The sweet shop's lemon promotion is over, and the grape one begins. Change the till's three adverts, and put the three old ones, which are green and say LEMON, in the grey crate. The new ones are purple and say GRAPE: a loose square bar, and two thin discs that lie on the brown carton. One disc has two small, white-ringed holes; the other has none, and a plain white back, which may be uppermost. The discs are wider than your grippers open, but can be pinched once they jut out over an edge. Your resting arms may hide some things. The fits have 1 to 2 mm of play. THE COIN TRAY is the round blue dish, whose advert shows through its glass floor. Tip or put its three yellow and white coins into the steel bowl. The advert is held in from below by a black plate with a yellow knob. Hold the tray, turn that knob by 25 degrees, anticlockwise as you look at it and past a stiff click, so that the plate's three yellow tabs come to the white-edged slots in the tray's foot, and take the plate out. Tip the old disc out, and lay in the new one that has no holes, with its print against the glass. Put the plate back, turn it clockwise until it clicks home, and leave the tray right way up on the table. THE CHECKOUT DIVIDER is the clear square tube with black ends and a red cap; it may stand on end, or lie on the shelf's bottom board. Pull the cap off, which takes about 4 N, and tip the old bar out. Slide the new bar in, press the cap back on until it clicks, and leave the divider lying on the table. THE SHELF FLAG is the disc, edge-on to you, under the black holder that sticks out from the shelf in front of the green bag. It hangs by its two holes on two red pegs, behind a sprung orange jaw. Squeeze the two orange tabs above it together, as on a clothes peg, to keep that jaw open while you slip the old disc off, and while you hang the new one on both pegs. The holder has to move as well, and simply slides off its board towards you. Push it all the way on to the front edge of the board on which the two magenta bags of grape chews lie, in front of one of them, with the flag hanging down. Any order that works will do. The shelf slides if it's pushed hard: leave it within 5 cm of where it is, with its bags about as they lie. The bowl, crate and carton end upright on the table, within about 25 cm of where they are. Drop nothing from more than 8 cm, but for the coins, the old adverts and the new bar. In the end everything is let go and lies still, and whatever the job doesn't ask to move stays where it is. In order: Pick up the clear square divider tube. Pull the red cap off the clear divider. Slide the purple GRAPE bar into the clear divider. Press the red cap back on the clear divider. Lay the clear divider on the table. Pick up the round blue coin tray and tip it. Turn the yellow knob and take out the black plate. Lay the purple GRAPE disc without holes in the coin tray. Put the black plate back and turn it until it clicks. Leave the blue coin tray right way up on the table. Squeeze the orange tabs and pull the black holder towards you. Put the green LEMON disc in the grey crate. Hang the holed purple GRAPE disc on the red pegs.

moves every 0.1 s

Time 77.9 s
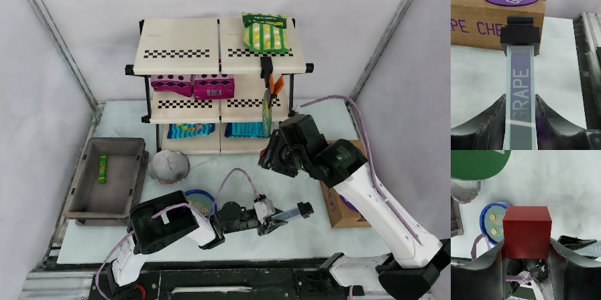C556 R530660347471574560590542491040 L548706324598501520520498402028

R518500485480499514490 L485497504506495503490
R517501488479501515490 L471495508511491506490
R505497489485498513490 L472494507511491506490
R498498491484497513490 L469483512514490505490
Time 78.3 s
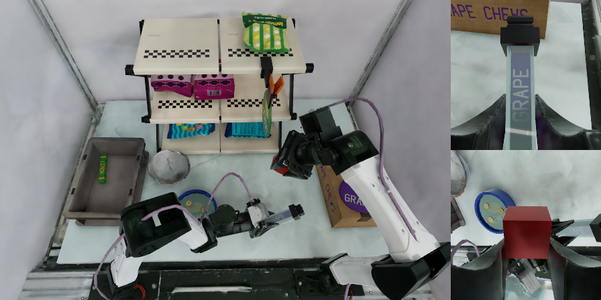C556 R538665346469584545586545475040 L541708324597507525524505403028

R496498492484497515490 L468478515517488504490
R495494494488497513490 L472486513514490504490
R497497497487498514490 L468486516516488506490
R494497497486497516490 L466486519518487507490
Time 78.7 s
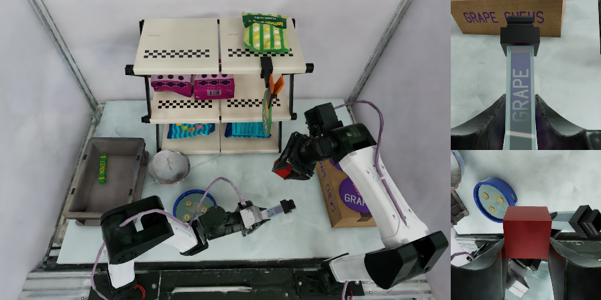C556 R539669345463587531581547466040 L533703326594507533532518407028

R492494498489497515490 L470490516514489506490
R492496502488498517490 L468486520516487506490
R490496502487498519490 L466485524517486506490
R488499506485497523490 L458488527519484509490
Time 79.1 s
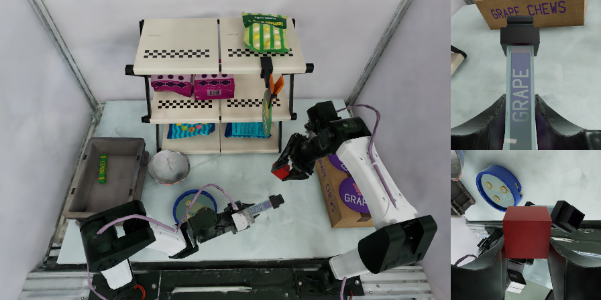C556 R539673347454587518576550457040 L524700329590508544539533414028

R488503510484498525490 L455486530521483510490
R484505513485497527490 L458485533522483510490
R482505513487497528490 L462487533522484511490
R483498509492497524490 L472492526516488510490
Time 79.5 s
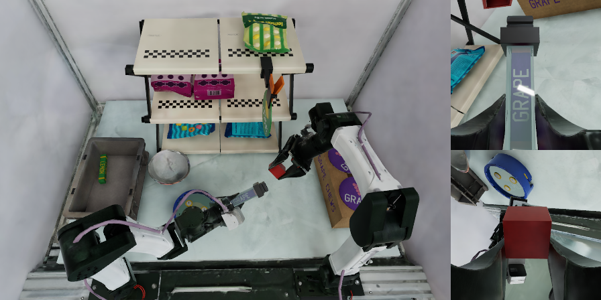C556 R538680352439579503566553447040 L512696336582506557547552428028

R483499510494497523490 L478494523514491509490
R484496512497498522490 L483495519512493508490
R485497513497498522490 L485495518511493507490
R487497512497499520490 L487496515509494505490
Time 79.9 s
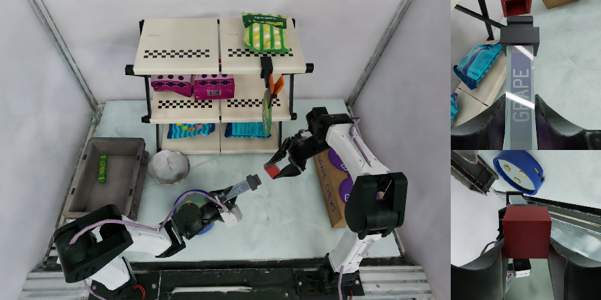C556 R535685355429570496559557443040 L508695341578506563546562437028

R486494508498499516490 L490496512507495504490
R485490503500500514490 L492496509505496503490
R484488501501500512490 L493496508504497502490
R484489500500500511490 L493496507504497501490
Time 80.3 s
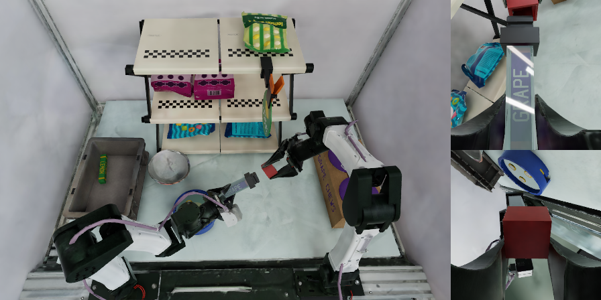C556 R534688356425565495555560442040 L506694343576506564546565440028

R484487500500500510490 L493496507504497501490
R482487500500500510490 L494496507504497501490
R483487499499500509490 L494496506503497501490
R485486499499500509490 L495496506503498500490
